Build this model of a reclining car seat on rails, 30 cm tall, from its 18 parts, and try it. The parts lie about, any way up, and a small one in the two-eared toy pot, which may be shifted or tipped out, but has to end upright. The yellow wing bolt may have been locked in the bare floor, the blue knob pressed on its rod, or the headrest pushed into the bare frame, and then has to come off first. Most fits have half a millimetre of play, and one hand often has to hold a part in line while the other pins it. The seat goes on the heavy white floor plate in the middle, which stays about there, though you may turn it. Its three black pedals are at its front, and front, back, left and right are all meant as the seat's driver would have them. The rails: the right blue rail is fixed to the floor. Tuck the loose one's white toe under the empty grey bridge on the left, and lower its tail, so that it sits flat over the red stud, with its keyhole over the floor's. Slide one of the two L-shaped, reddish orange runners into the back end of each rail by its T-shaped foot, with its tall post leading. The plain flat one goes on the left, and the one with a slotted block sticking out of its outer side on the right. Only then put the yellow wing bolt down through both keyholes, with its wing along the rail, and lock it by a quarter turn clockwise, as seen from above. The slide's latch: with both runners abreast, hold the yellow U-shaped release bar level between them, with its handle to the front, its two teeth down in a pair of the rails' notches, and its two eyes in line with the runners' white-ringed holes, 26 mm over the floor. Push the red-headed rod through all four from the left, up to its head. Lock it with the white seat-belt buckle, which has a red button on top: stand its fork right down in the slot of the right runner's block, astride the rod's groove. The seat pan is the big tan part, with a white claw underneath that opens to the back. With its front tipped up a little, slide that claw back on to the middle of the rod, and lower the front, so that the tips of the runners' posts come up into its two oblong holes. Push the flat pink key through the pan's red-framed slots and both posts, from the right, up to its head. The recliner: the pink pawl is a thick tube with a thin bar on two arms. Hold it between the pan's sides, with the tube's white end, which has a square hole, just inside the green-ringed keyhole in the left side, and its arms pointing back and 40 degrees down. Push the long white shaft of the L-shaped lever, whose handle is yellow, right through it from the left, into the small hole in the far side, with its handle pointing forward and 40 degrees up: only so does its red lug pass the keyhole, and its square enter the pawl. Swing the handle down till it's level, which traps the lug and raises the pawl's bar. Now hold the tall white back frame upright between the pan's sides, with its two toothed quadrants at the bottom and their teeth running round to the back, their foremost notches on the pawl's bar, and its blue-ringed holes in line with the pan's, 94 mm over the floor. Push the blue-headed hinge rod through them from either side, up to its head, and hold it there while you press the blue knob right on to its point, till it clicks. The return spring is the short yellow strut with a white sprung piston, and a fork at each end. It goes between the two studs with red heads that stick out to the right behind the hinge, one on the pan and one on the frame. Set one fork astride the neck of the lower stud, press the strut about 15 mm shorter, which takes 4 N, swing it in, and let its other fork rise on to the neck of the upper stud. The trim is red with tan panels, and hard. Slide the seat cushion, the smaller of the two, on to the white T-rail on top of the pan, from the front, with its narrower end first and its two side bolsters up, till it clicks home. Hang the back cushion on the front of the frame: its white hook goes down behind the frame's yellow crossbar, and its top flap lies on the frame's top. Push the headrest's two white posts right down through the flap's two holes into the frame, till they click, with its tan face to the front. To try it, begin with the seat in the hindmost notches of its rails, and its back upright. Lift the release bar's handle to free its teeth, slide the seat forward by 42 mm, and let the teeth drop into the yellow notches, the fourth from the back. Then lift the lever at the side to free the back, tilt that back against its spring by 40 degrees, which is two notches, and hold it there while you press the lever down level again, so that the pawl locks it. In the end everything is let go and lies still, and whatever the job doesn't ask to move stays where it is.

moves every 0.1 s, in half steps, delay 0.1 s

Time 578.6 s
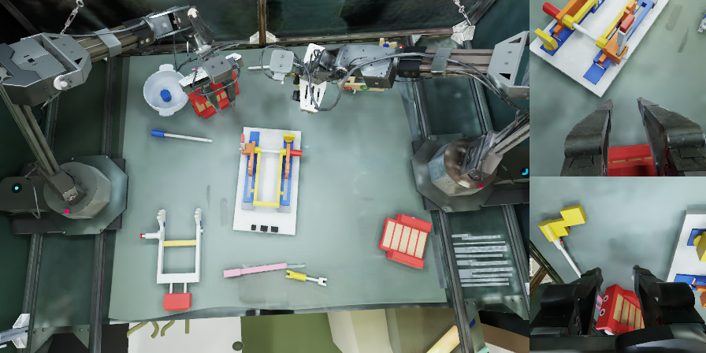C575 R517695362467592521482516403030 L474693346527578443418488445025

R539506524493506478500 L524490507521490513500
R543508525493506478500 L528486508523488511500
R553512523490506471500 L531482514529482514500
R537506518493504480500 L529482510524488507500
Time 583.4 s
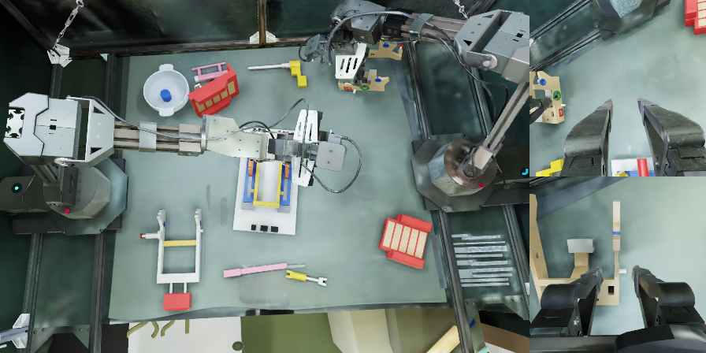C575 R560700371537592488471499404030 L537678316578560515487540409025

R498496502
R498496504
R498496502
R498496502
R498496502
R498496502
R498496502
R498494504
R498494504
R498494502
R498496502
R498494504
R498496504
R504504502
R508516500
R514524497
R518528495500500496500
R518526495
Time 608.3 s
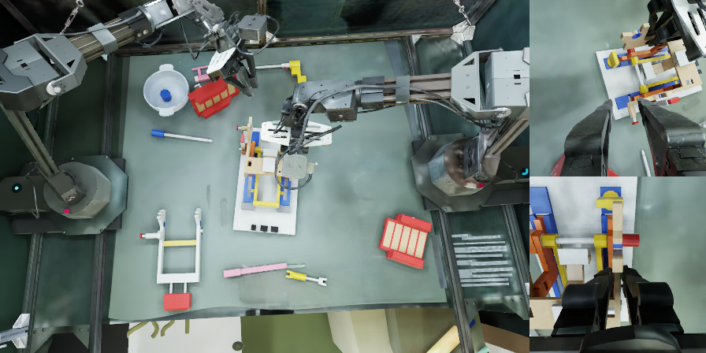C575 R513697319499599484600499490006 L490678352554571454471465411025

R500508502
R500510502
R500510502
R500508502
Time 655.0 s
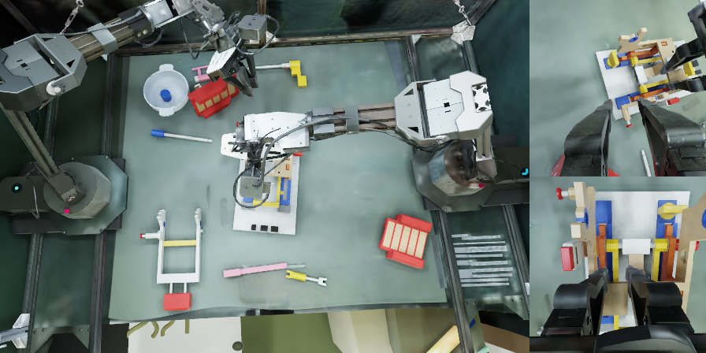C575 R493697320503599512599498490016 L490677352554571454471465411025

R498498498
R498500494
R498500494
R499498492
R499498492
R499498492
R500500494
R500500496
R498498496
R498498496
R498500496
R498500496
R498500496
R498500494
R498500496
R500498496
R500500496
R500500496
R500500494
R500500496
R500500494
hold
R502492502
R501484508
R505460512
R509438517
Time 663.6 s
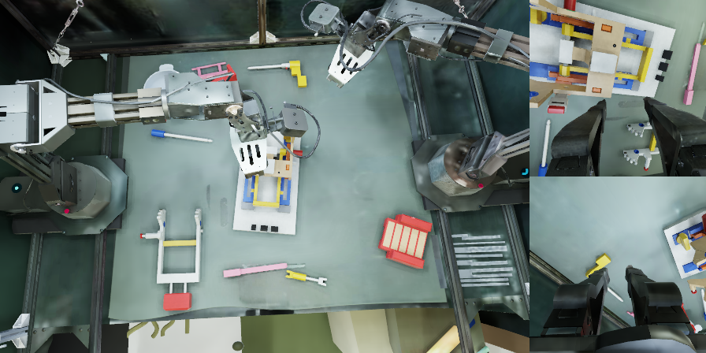C575 R537676359479597512444498417016 L490679304515598486520483404039

R511504509 L488550437524494500500
R511504509 L484548437524494498500
R509504509 L484544435522496493500
R509504509 L482544435521498491500
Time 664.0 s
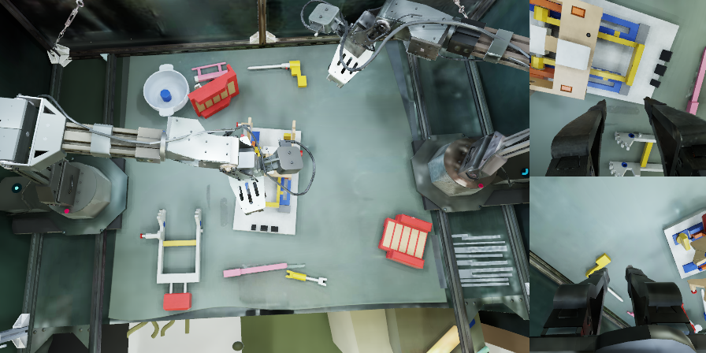C575 R537676359479597512444498417016 L488687292516599500526496404039

R509504509 L482540435519502489500
R509504509 L480538433519502487500
R509504509 L476536432517504485500
R511504509 L474534430513508483500
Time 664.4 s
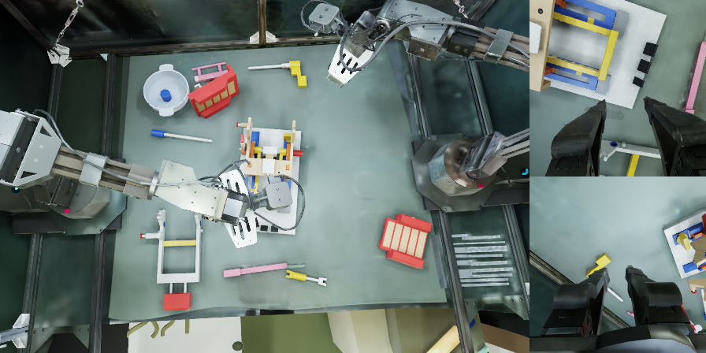C575 R537676359479597512444498417016 L485694280523597509527503404039

R509504509 L474534432511510483500
R509504509 L472532434509510485500
R509504509 L470530432507512484500
R509504509 L468528434505514482500
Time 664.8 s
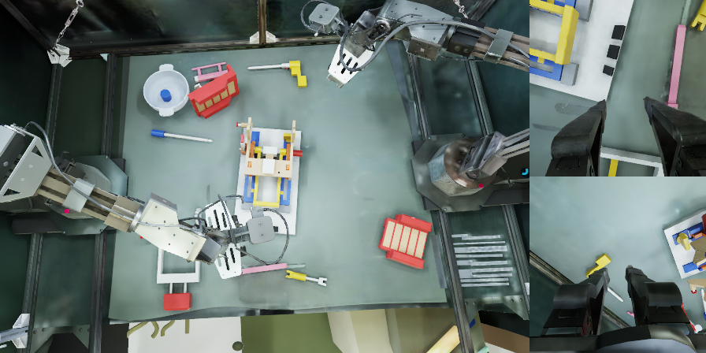C575 R537676359479597512444498417016 L480700267533594512524504403039

R509504509 L466526438503514484500
R509504509 L467522448501514488500
R509502509 L471518458501512490500
R509502509 L478516467500510492500
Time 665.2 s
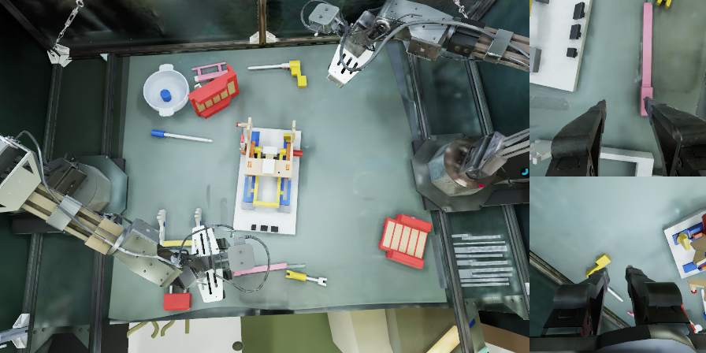C575 R537676359479597512444498418016 L475703256541591509519501402039

R511504509 L482514475502510494500
R509502509 L485512483502508496500
R509504509 L487510487502506496500
R508504506 L487510489500506498500
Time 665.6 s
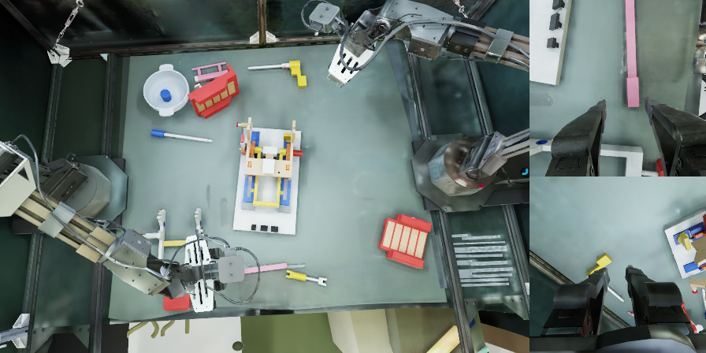C575 R538676360480597512443498418016 L473705252544590507516500401039

R504502504 L487510487500506498500
R504502502 L487510489502506498500
R504502502 L487510489502506496500
R504500502 L487508489502506496500
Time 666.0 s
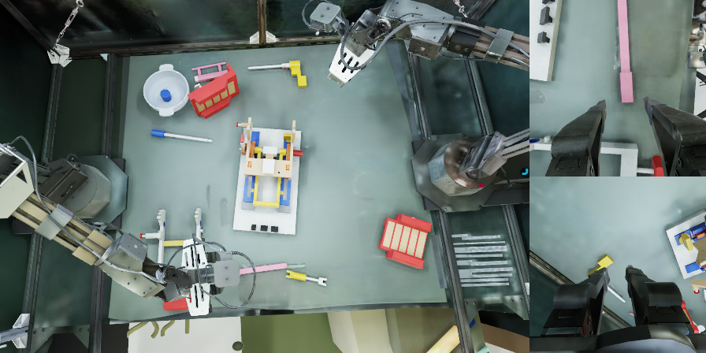C575 R538676360480597512443498418016 L471705250545589505514499401039

R504500504 L490508493
R504502504 L494506498
R504502502 L496506502
R504502502 L496504502
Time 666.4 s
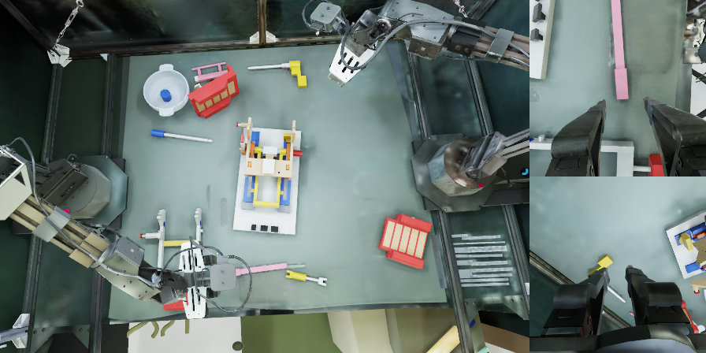C575 R538676360480597512443498418016 L471706249546589505513499401039

R504502502 L496504502
R502500504
R502502504 L498504502
L498504500
L498504500
L496504502
L496504500
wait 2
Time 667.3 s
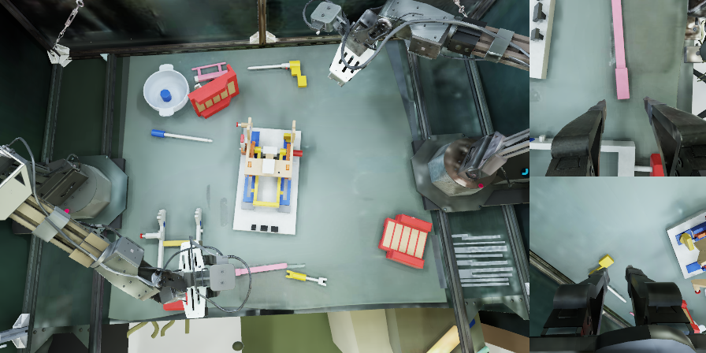C575 R538676361480597512442498418016 L470706249546589505513499401039

hold
L498504502
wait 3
L504512502
L508520500
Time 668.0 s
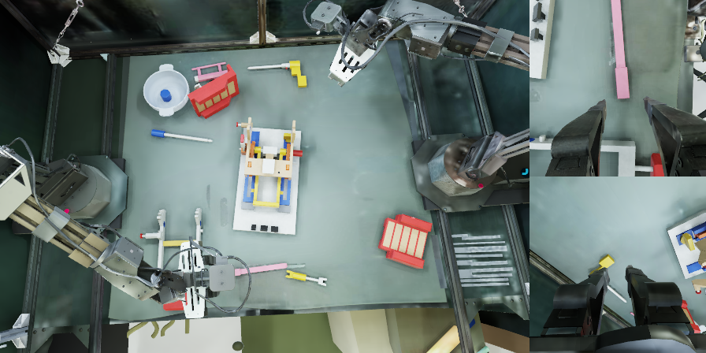C575 R538677361480597512442498418016 L470706249547588505512499401039

L514530505502498500500
L514536507
L516532507
L514526507
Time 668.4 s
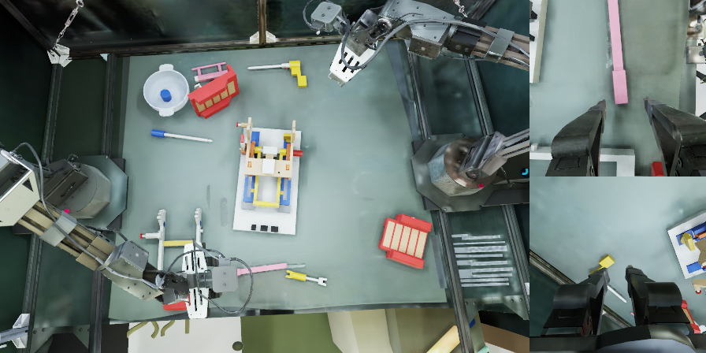C575 R538677361480597512442498418016 L472711249547588505511499401039

L514520507
L514520507500496500500
L516518505
L516516505
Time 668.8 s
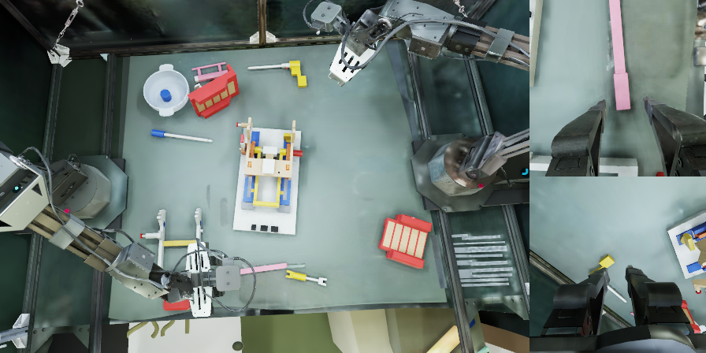C575 R538677361480597512442498418016 L473714249547588505512499401039

L516514505
L512510505
L510506503
L510502501
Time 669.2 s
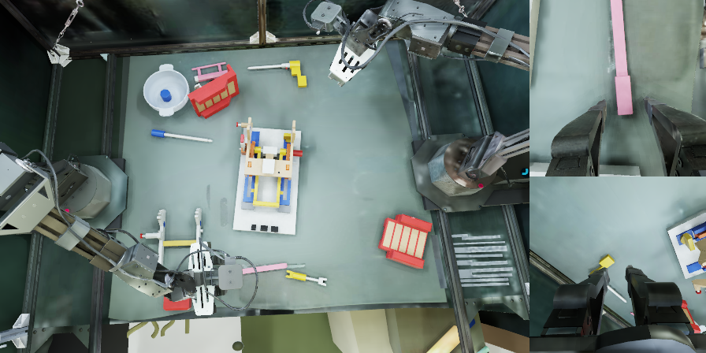C575 R538677361480597512442498418016 L473715249547588505512500401039

L510502503
L510502503
L510502503
L510502503
L510502503
L508502502
L508500500
L506500500
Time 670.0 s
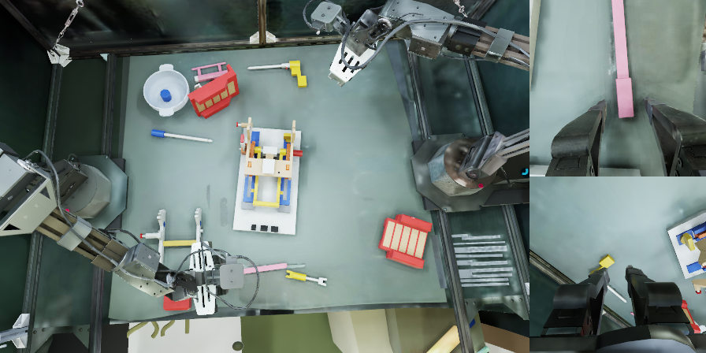C575 R538677361480597512442498418016 L474715250547588505512500401039

hold
L504498500
L504498500
hold
L504498500
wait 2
L502500500500500500460
L500500498500500500460
L500502500500500500475
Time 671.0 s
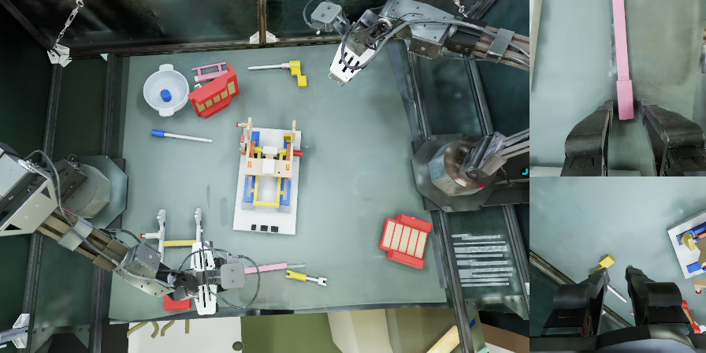C575 R538677361480597512442498418016 L474715250547588506513499401016

L502498498500500500485
L500500500500500500485
L500500500500500500485
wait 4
L500490500
L500478502
L502454504
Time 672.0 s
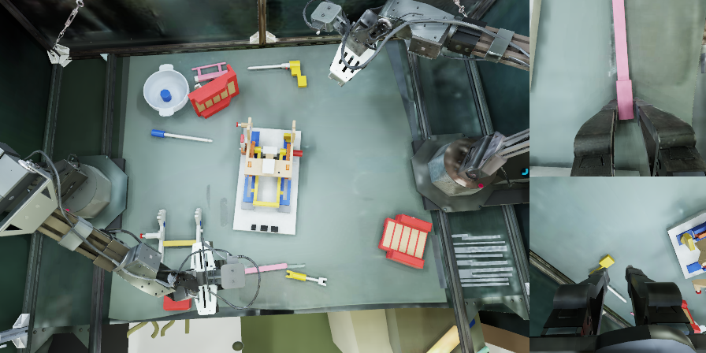C575 R538677361480597512442498418016 L474715250546589506513500401016

L506430506
L506414528500500500490
L505410548502498504490
L500412570502498506490
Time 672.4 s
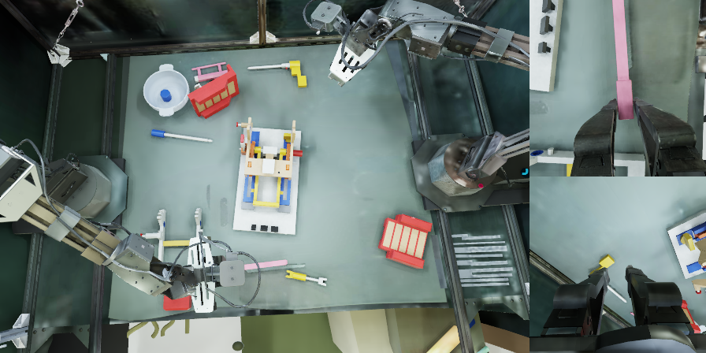C575 R538677361480597512442498418016 L474704255544590508512503401016

L495414582500498508490
L489428579498500508490
L485444575496500508490
L484458563496500506490
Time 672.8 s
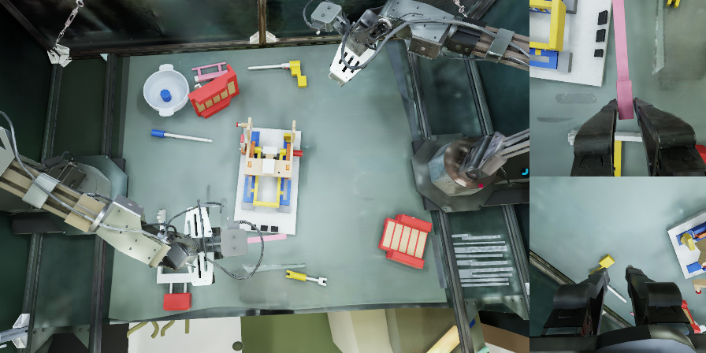C575 R538677361480597512442498418016 L473691269539592508511504401016

L478470565498500506490
L472478570498502506490
L471482572498502506490
L467482572496502506490
